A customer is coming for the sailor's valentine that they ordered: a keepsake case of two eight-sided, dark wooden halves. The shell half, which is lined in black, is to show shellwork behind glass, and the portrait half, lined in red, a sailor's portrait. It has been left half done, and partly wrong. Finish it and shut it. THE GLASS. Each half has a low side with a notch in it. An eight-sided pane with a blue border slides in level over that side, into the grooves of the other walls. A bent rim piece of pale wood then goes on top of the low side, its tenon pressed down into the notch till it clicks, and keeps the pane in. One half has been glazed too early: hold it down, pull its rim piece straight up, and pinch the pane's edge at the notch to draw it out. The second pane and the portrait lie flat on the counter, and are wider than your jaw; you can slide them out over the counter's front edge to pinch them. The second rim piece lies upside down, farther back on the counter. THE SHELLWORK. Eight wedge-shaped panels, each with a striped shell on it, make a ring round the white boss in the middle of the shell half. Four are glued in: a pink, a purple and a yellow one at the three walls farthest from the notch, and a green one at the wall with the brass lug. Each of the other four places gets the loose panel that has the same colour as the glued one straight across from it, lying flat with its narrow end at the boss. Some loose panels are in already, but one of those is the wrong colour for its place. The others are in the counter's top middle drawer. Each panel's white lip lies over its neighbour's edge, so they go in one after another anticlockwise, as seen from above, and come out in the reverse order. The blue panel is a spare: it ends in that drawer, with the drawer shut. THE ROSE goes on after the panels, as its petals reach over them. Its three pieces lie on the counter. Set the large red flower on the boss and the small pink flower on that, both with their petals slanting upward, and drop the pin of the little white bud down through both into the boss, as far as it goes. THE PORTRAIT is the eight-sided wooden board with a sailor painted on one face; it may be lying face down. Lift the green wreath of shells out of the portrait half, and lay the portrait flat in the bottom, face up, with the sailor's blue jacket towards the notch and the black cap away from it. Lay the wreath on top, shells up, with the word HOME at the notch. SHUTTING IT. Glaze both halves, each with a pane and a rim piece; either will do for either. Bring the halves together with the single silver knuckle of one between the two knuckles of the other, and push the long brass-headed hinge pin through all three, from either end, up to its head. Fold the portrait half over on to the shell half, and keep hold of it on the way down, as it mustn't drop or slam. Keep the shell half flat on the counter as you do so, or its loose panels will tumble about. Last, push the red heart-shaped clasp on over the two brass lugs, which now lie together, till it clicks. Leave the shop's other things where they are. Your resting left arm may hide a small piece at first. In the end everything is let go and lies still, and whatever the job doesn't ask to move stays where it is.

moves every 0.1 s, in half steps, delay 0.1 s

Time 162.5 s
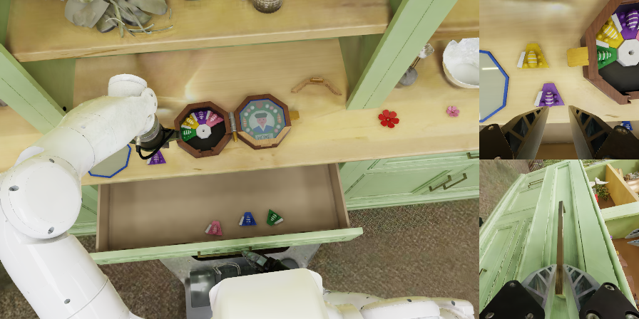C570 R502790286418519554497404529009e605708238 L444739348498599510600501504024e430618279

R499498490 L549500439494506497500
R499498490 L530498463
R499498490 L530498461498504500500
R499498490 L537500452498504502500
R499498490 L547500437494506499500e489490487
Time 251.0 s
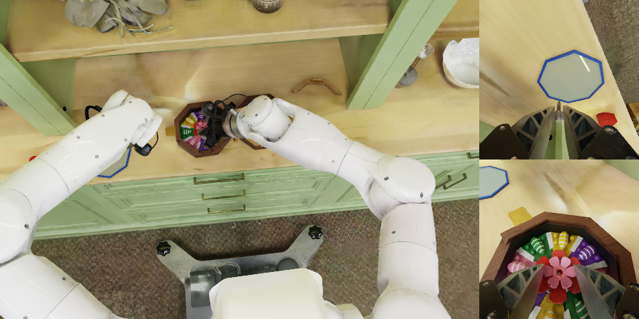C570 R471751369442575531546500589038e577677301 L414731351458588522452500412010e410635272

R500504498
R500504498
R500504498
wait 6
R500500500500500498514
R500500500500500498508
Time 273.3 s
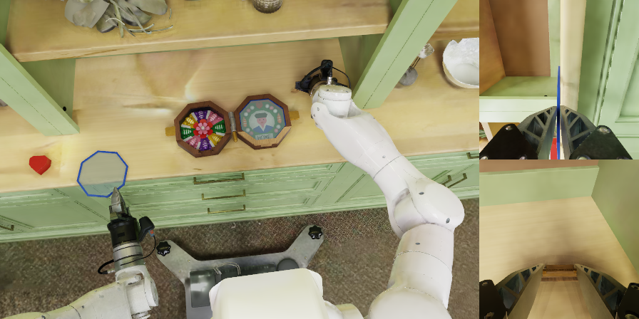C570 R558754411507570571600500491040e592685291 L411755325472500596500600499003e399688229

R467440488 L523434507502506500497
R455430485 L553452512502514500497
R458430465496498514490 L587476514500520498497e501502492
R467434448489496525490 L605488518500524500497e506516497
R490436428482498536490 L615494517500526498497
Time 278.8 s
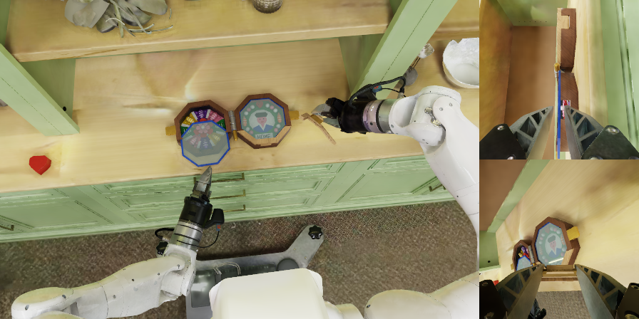C570 R548721362441573536571567479040e624671264 L478748338528500596500600500008e405695240

hold
hold
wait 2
L497500508
L496500516
L496498522
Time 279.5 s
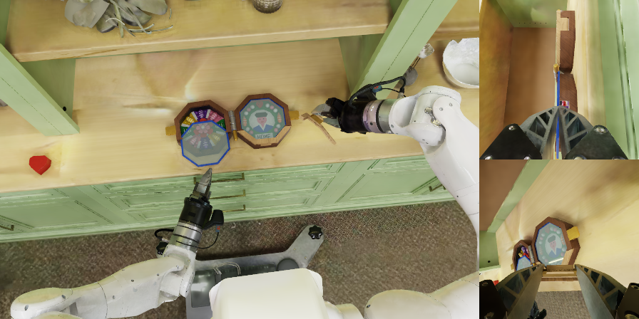C570 R548721362441573536571567479040e624671264 L478749338529500596500600500000e405695240

L497498526
L497498528
L495498530
L495496532
L495498532
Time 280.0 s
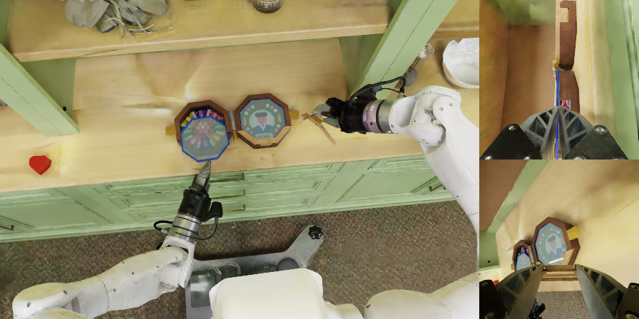C570 R548721362441573536571567479040e624671264 L478749344529500596500600500000e405695243

L495498532
L495498530
L495496528
L495496526
L496498522
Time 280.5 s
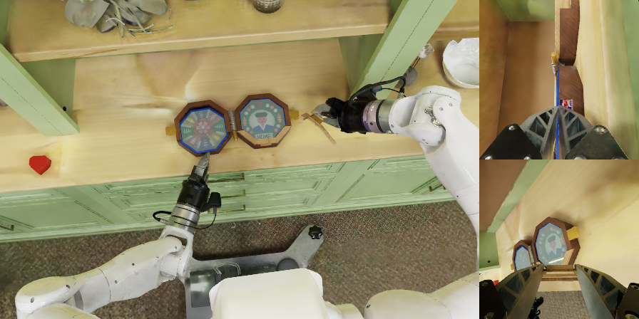C570 R548721362441573536571567479040e624671264 L476749350529500596500600500000e406695245

L496498518
L498498514
L498498514
L500498498
L501498488
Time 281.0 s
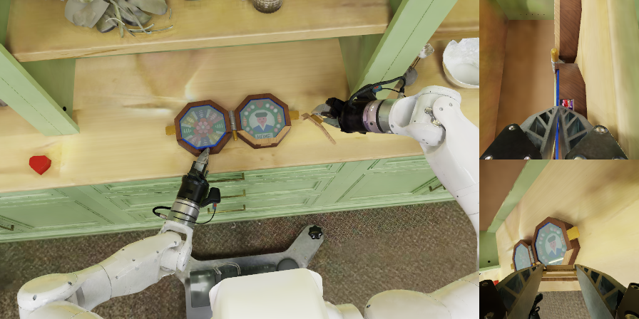C570 R548721362441573536571567479040e624671264 L476749353529500596500600500000e407695246

L502498480
L504500486
L503500488
L504500486
L504500482
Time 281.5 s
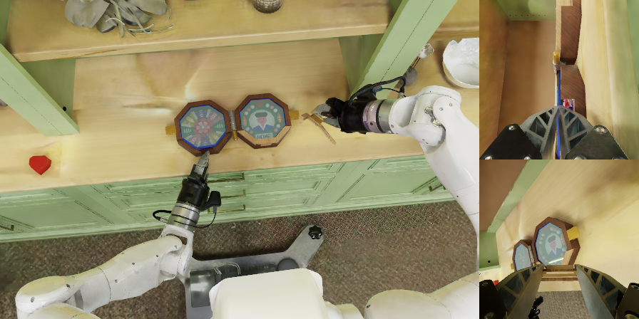C570 R548721362441573536571567479040e624671264 L476748350529500596500600500000e406695245

L502500484
L502500486
L501500490
L502500496
hold
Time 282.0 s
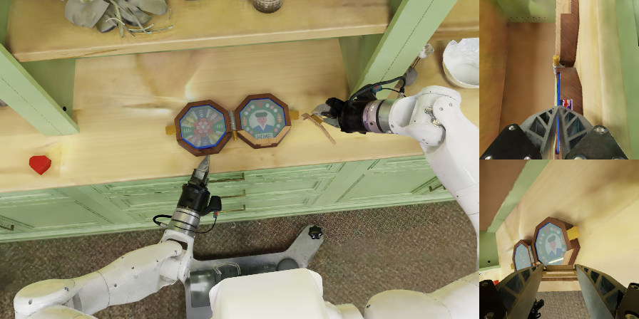C570 R548721362441573536571567479040e623672264 L477748347529500596500600500000e406695244

hold
R460492480 L505492476506504503514
R420484461 L507486456511508505506
R396482442 L501476458527516515505
R398484443 L497460472540522522500
R397482444 L492456481546524525506
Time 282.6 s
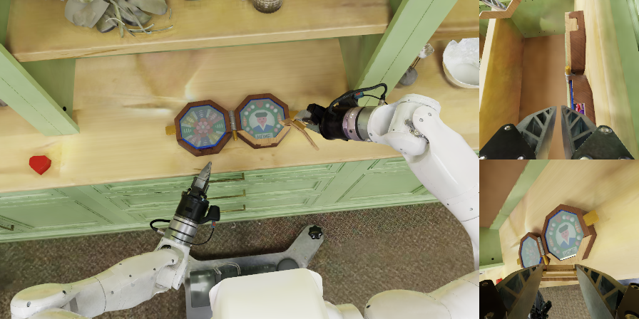C570 R534718355442573537571567478040e622673265 L478743340538488592494599515005e405694242

R395480444 L494452481546526525505
R395480444 L494454483545524527507
R397480444e456548537 L492452483548524525505
R401480447e447550540 L494452483548524525508
R401478449 L496452485546524525506
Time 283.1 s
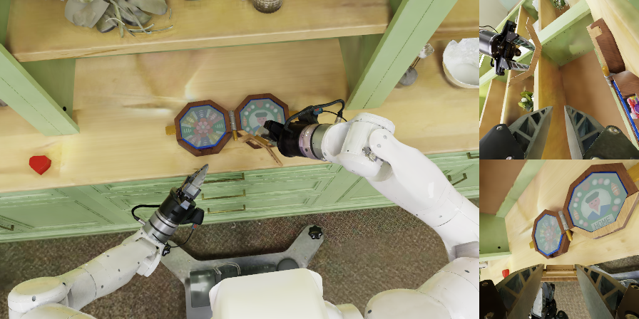C570 R509713343442573536571567478040e615681273 L478730333563465569482580557015e404692245

R420484459 L496450485548526525508
R434486463 L496450485548526525506e504496517
R458492475 L503452492540520520506e503496512
R472494483 L508456499532514516500
R489500493 L521466506519508508500
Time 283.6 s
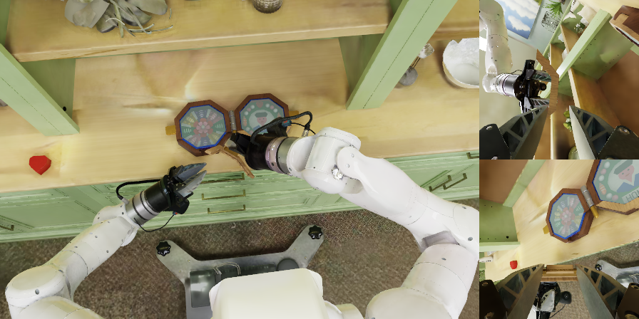C570 R493710335441573536571567479040e605687281 L478719328583459538485548586026e405690250

R494500495e508484505 L529474515508502501500
Re512480503 L525484509
L517488506
L508494503
L504496500e499506492
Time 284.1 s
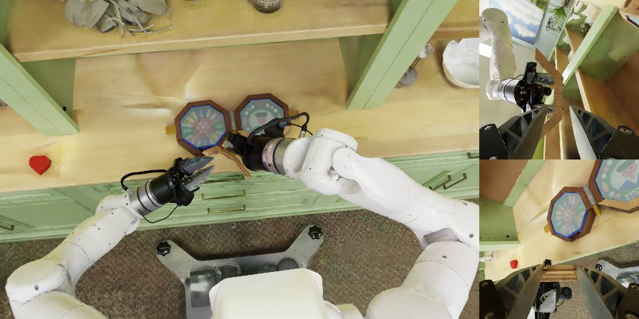C570 R492709334441573536571567479040e605685282 L483714330585459533486543589027e405689253

Le499506492
hold
hold
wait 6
L513496506500498502500
L523492509
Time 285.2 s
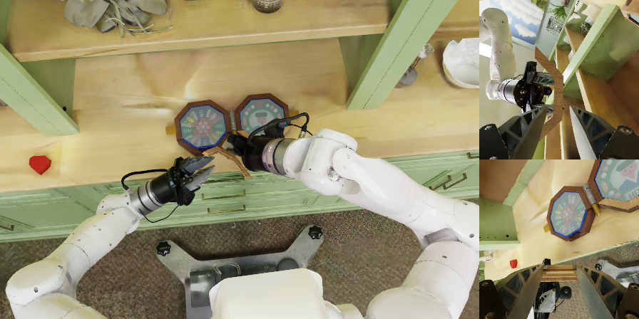C570 R492710334441573536571567479039e605685282 L484714331585459534485543589027e405690252

L524488505
L518490504502500502500
L518492504
L514492504502498502500
L514494504
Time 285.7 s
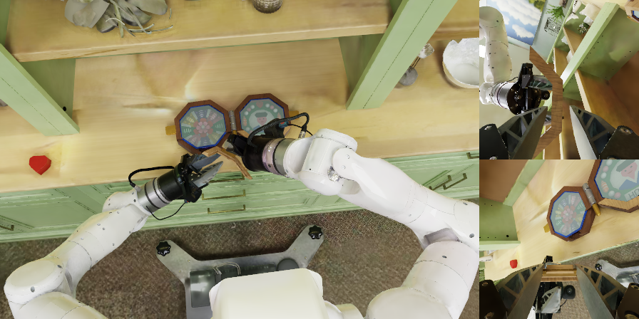C570 R492710334441573536571567479039e605685282 L488712332585460535484542589027e405689252

L514494502
L508496501
L508496501
L508496503
L506496501500500502473e499504494
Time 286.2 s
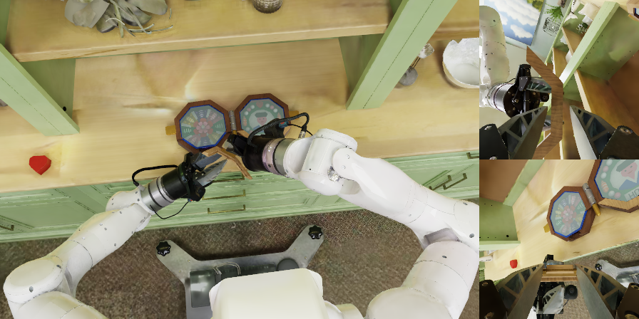C570 R492710334441573536571567479039e605684282 L491711333585460535483542589027e405688253

L504498498500500502473e499504492
L498500500500500500486
L498500502500500500487
L498500502500500500487
L498500502500500500487
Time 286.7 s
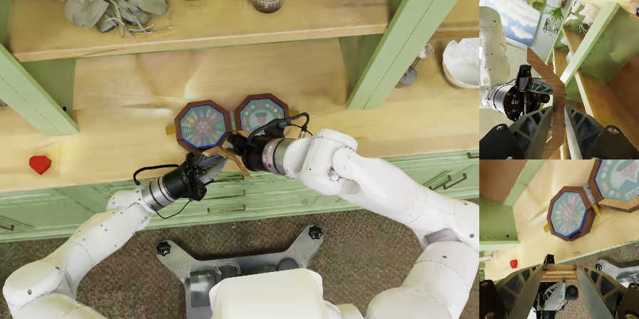C570 R492710334441573536571567479039e605684282 L492711333585461535483542589013e405689252

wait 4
R500500500500500500516
R500500500500500500516
R500500500500500500513
R500500500
hold
R500500500
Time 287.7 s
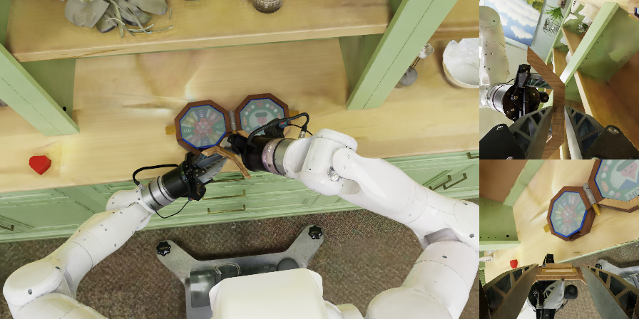C570 R492710334441573536571567479054e606684282 L491711333585461535483542589013e405689252

R500502500
R517480490
R534458480
R547460491502500502500
R550472505
R557514532501504506500
R558544555501504510500
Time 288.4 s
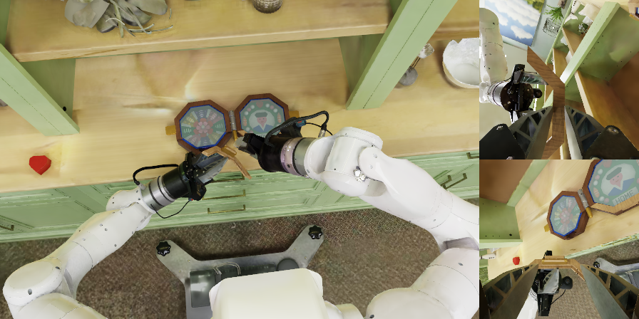C570 R501703332439571536570569481054e613680276 L491711333585461535483542589013e404688251

R569572564495506510495 L495510508478490500490
R571570566495508510495 L490518515456480497490
R571570566497508510489 L487522509448476494490
R569570566497506510491e507516473 L489522507448476494490
R569572566497506510492e498524482 L489522507448478496490
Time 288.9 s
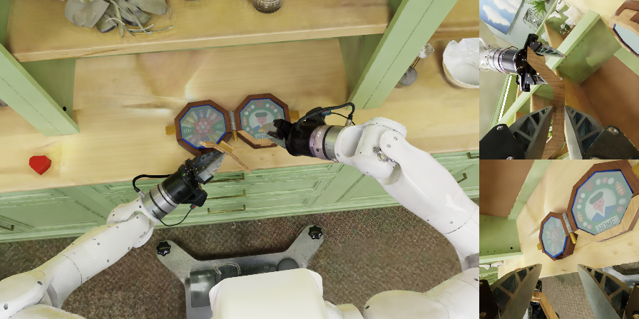C570 R516717348434565537562576479044e620679265 L489714337578473557472566569013e399683245

R567568568497506512500 L487522509448478494490
R567568566497506510500 L487518509450478495490
R567568568497506510500 L491516509450478495490
R562566561497506510500 L489516511448478494490
R560562561497506510500 L491514511450478495490
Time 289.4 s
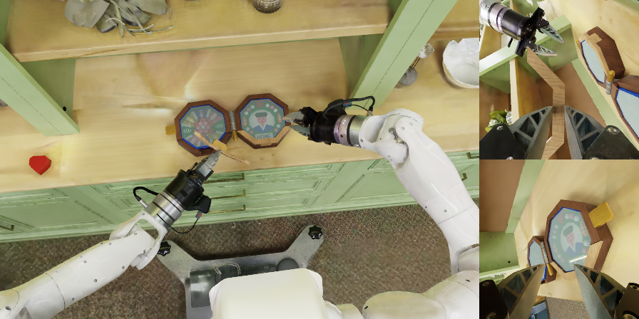C570 R531733364429559538554581476038e618685264 L486721341562504578465591523013e393674237

R549548552499504510500 L491512513452476497490
R541540545499504508500 L491512513450478497490
R527526529 L490510515450478495490
R518516520 L490508517452478495490e504506519
R507506509 L494510515452478495490e510514533
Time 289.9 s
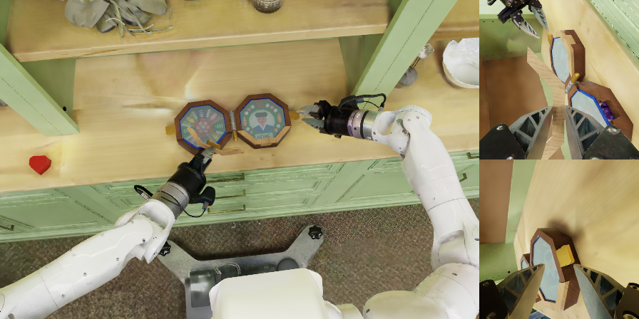C570 R541743374426555540548584475038e612689269 L482728344545541579469590471013e392669237

R502502504e508486505 L494510515452476495490
Re510482505 L496510518452478495490
R506502501 L494508521452478495490
R504502500 L491510523452476495490
L494510521452476495490
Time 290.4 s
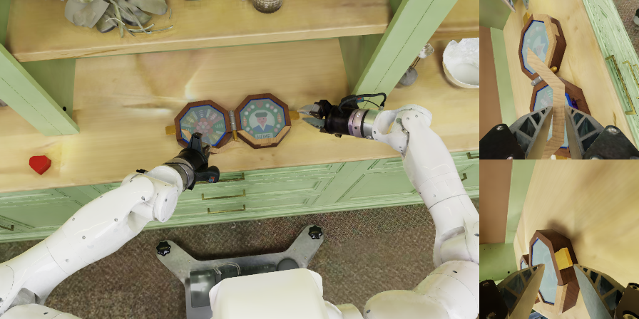C570 R542744375426555539548584475038e612688270 L479733346532574560483567427013e397672250

L494512521452476495490
L494514521450476495490
Re508484503 L492514521450476495490
Re510482505 L492516521450476497490
L492518519448476496490
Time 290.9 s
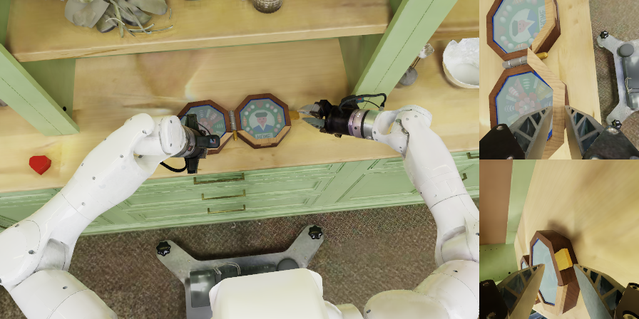C570 R542744375426555540548584474038e613687270 L476738350526593527503527404013e407671269

L492518519448474496490
L496510516472484499490
L501504508494496499490
hold
hold
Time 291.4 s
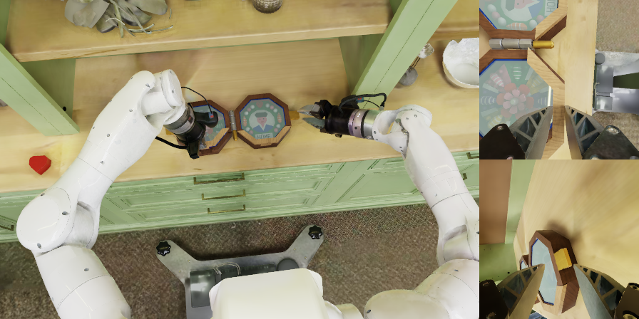C570 R542744375426555540548584475038e613686271 L475740352525597504516500401013e419668281

hold
hold
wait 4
L504504502503498494490
L508508505505498489490
L510510503506500487490
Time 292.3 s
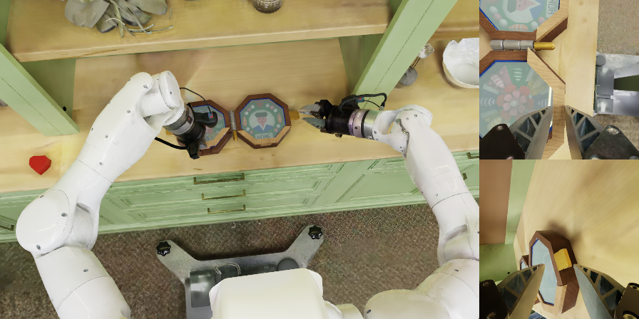C570 R542744375426555540548584474038e613685271 L475741353528596506517501401013e418669280

L512510503508500485490
L506512501505500490490e487500489
L500514498e494490497
L496518496
L496522496
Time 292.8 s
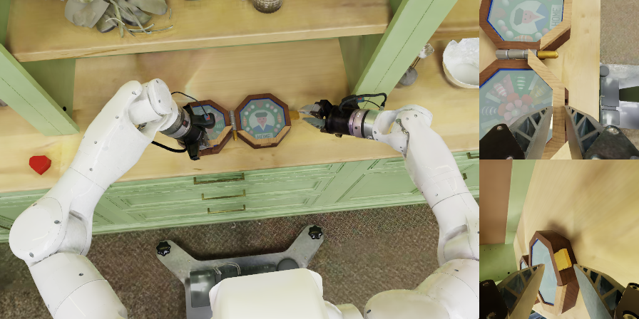C570 R542744375426555540548584474038e613685271 L477742354537592510517504402014e415670277

L492522495
L487520493
L500500500500500500490
hold
hold
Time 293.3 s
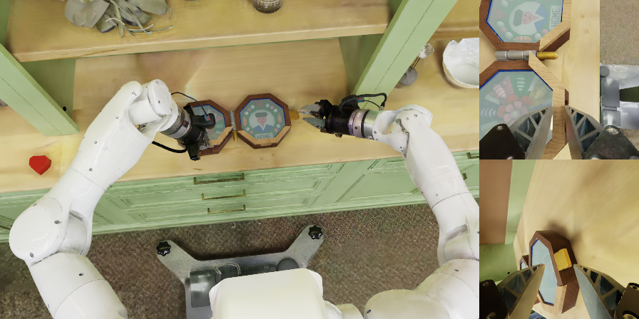C570 R542744375426555540548584474038e613685271 L478742354537592510516504401013e415670277

hold
L498494500
L498486500
L494490497496500516490
L488500497495498532490
L500498498498500522490
L504496500499502506490e507482509
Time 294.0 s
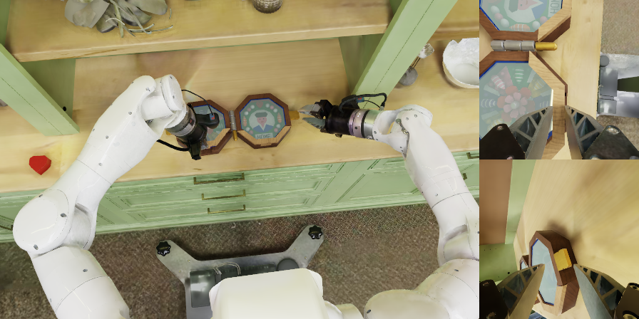C570 R542744375426555540548584474038e613685271 L476742353525596508517503402013e418667280

hold
L498498504
hold
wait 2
L502498502503500490490
L502498502504500482490
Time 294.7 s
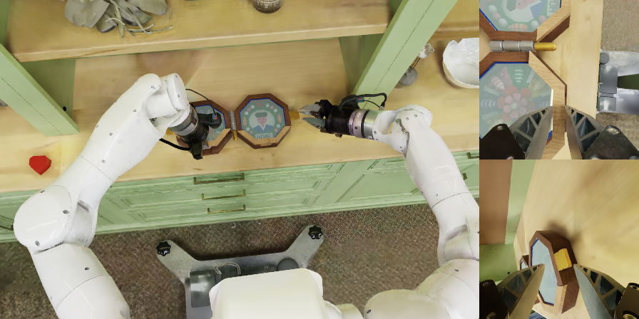C570 R542744375426555540548584474038e613685271 L476741354525596508517504401013e418666281

L498504498504500478490
L500504498504500478490
L500504496502500478490
L500502498504500478490
L498508500501498488490
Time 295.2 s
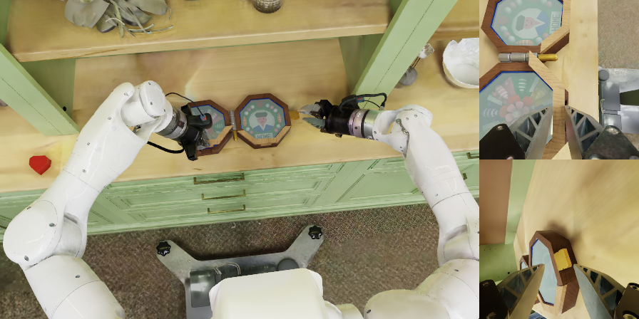C570 R542744375426555540548584474038e613685271 L477741354543590512516505401013e413670276

L496514498
L502514498
L500516496
L496516496
L493516493
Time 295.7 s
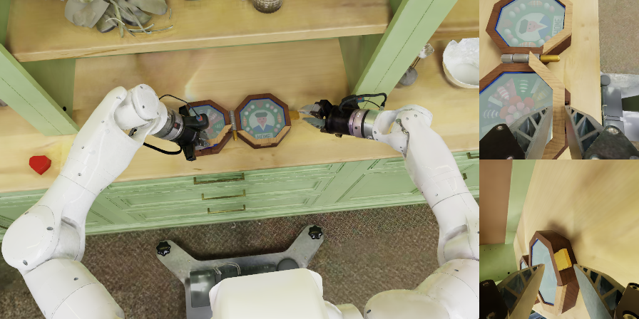C570 R542744375426555540548584474038e613685271 L477742355546588513517506402013e412672274

L489516493
L485516492
L487520493497500510490
L491524493494498517490
L497528494494500521490
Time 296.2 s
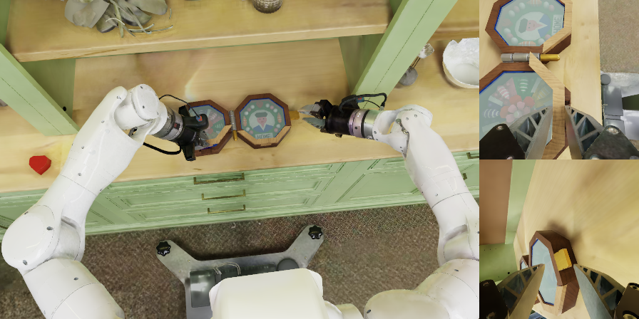C570 R542744375426555540548584474038e613685271 L477742355544589513517506402013e412671274

L500500500500500500490
L500500500500500500490
L496504498
L502504498
L498502498
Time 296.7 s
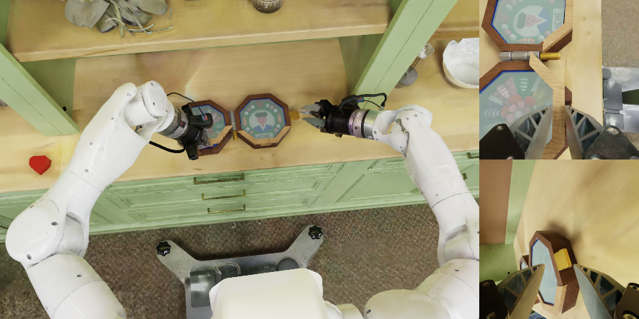C570 R542744375426555540548584474038e613685271 L477742355540591512516506401014e414670276

L498502498
L498496498
L498490498
L496490496497500506490
L493492491495498511490
L499494494497500510490
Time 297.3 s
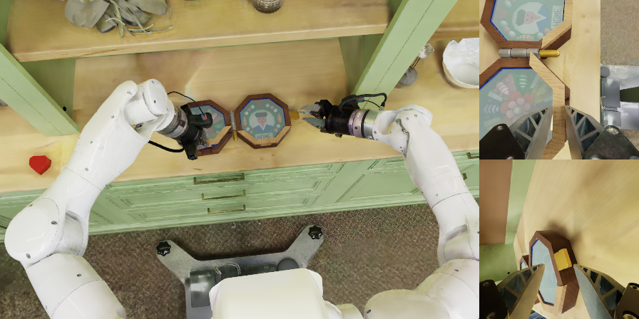C570 R542744375426555540548584474038e613685271 L476742354537592510517504402014e414669277

L502496498
hold
hold
hold
L504502500501500490490
L506504499504500480490
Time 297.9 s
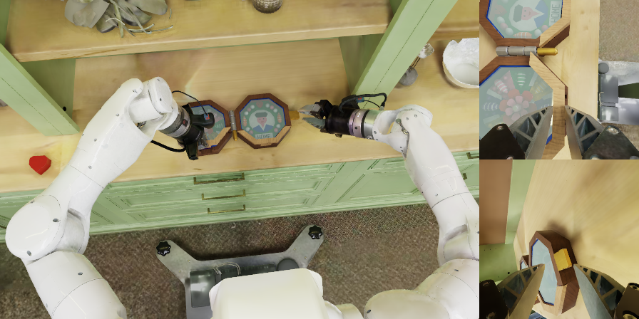C570 R542744375426555540548584474038e613685271 L476741354536593510516504401014e414668277

L502510498502498478490
L502512496502498478490
L500512500501498488490
L494516499
L498518500
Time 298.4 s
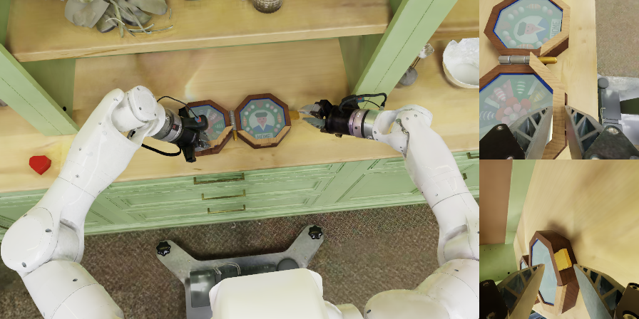C570 R542744375426555540548584474038e613685271 L478742354549586512517504402014e411672273

L498522498
L492520497
L486518496
L484518496
L481520494
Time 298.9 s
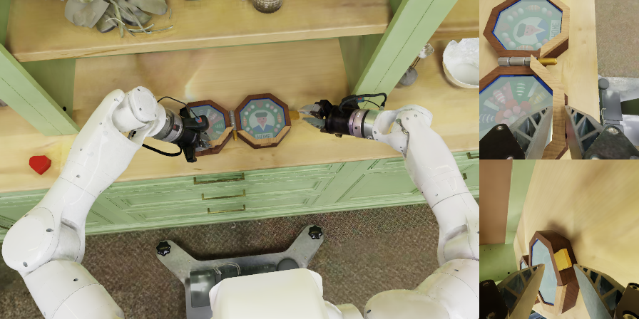C570 R542744375426555540548584474038e613685271 L478743354550586512516505401014e411673273

L482522496497498510490
L489526495496498518490
L500500500500500500490
L500500500500500500490
L496504500
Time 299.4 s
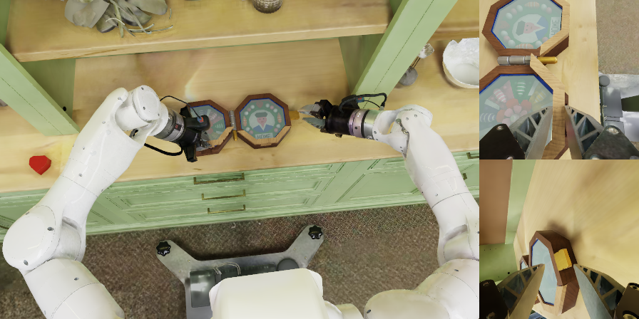C570 R542744375426555540548584474038e613685271 L478743354547587512516505401014e412672274

hold
hold
hold
L500496498
L500490498
L496492498497500512490
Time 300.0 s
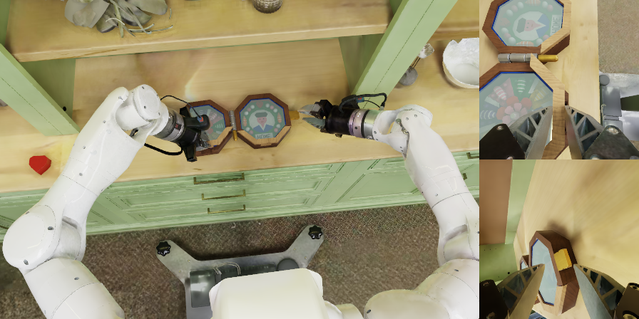C570 R542744375426555540548584474038e613685271 L478742354546588512517505402014e412672274

L492496497496500522490
L500496500498502514490
L502496502
hold
hold
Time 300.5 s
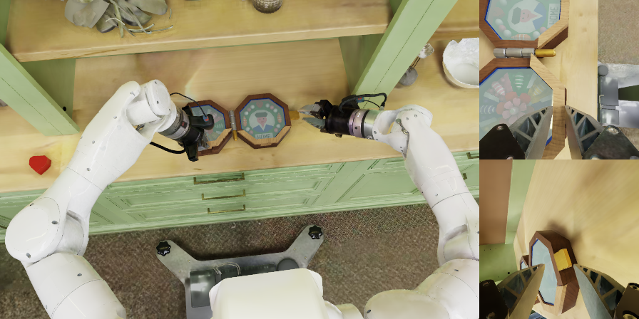C570 R542744375426555540548584474038e613685271 L477742353537592510516504401014e414669276

hold
L502498502503498490490
L502500500504498478490
L498504498503498476490
L498504498503498476490
L500506500504500486490
L496514500
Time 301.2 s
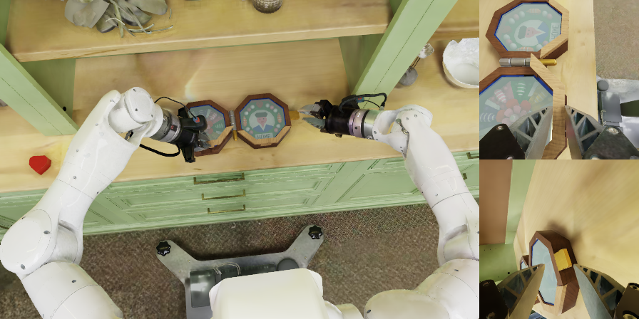C570 R542744375426555540548584474038e613685271 L478742353552585513517505402014e410673272

L500512500
L500518500
L494518497
L490516497
L486516496
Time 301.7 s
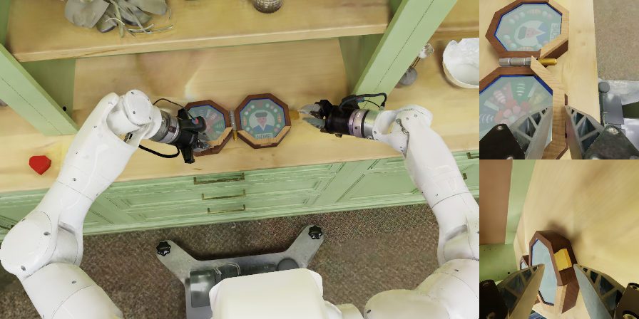C570 R542744375426555540548584474038e613685271 L478743354553584513516506401014e410674272

L484516496
L486520496495496510490
L488522497494496517490
L492528497496498520490
L500500500500500500490
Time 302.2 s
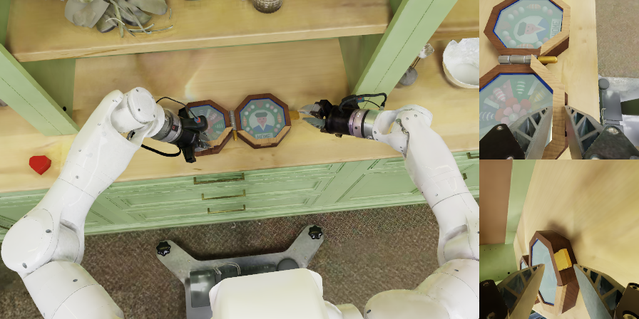C570 R542744375426555540548584474038e613685271 L478743354549586513517505402014e411673273

L500500500500500500490
L498504500
L500504500
hold
hold
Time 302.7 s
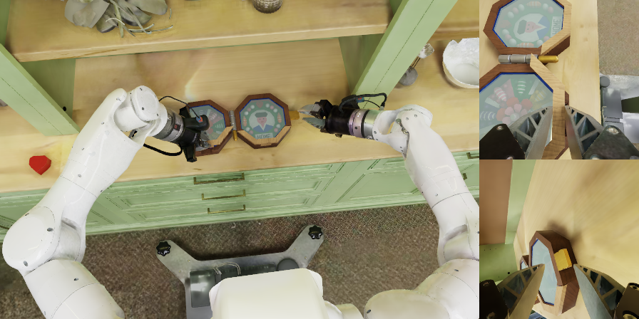C570 R542744375426555540548584474038e613685271 L478743354547587513517505402014e411673273

L498498498
L498492498
L497494494501500494490
L497494492501500490490
L495498489499500488490
L497498492501500488490
L496498496501500494490
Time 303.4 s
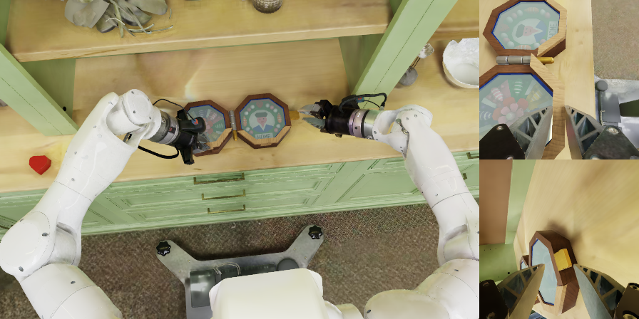C570 R542744375426555540548584474038e613685271 L477742352553584512517504401014e410673271

hold
L502496500
L502496502
L502496502
L502496502
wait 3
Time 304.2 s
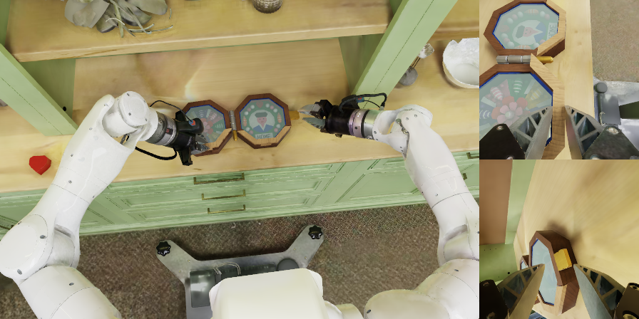C570 R542744375426555540548584474038e613685271 L477742352554583513517504402014e409674270

hold
L502502502500498500490
L504502504502496500490
L502506502
L500510496
L498512498
L500512498
L500510498
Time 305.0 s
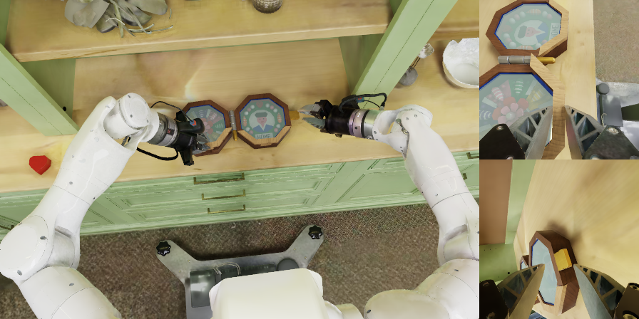C570 R542744375426555540548584474038e613685271 L477743353554583514518505402014e409674270

L500506498
L498504498
L498504498
L500504500
hold
hold
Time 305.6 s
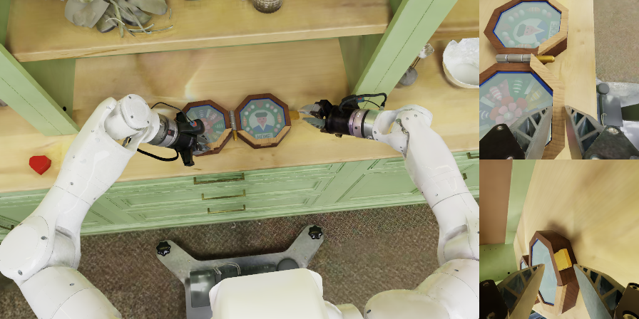C570 R542744375426555540548584474038e613685271 L477744352554583514518505402014e409675270

hold
L498502500498502498490
L498502498
L494502497
L494502497
L492502497
L490502495
